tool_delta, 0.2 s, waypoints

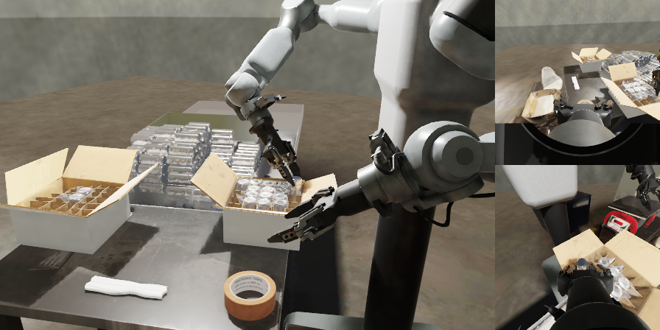R 132 424 965, 49 73 -48, -69 -1 -73, 32. L 57 348 590, -76 56 33, 40 1 91, 89. Camera 553, 0 36 93, 100 0 0

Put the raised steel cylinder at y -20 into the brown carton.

R495499506500500500468
